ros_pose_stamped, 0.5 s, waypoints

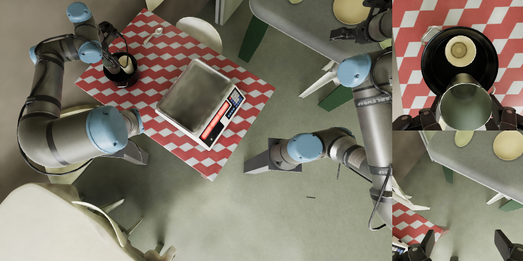R 369 -501 418, 46 -1 -89, -1 -100 0, 87. L 344 439 175, 0 0 -100, -51 -86 0, 69. Camera -200 -3 1112, 25 1 -97, 8 -100 1
right_pose: {position: {x: 0.3687, y: -0.5015, z: 0.4184}, orientation: {x: 0.972, y: -0.007, z: 0.235, w: 0.003}}
right_gripper: {position: 0.0870}
left_pose: {position: {x: 0.3438, y: 0.4386, z: 0.1750}, orientation: {x: 0.964, y: -0.266, z: 0.002, w: 0.000}}
left_gripper: {position: 0.0686}

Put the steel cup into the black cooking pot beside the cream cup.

left_pose: {position: {x: 0.3443, y: 0.4471, z: 0.1611}, orientation: {x: 0.964, y: -0.266, z: 0.002, w: 0.000}}
left_gripper: {position: 0.0279}
